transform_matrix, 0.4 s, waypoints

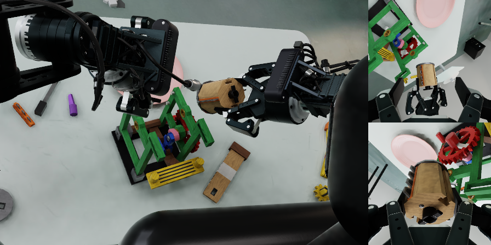R 365 -111 238, 50 43 -75, -83 48 -28, 61. L 367 34 304, 31 -61 -73, 84 -17 51, 83. Camera 3 203 857, 42 -30 -85, -15 -95 27
right matrix: -0.239 -0.831 0.502 0.365 -0.765 0.479 0.430 -0.111 -0.598 -0.281 -0.751 0.238; gripper: 0.061
left matrix: 0.438 0.844 0.310 0.367 0.770 -0.175 -0.613 0.034 -0.463 0.507 -0.727 0.304; gripper: 0.083

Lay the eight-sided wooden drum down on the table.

right matrix: -0.024 -0.858 0.513 0.370 -0.795 0.328 0.510 -0.060 -0.606 -0.396 -0.690 0.268; gripper: 0.045
left matrix: 0.438 0.844 0.310 0.368 0.771 -0.175 -0.613 0.034 -0.463 0.507 -0.727 0.305; gripper: 0.084
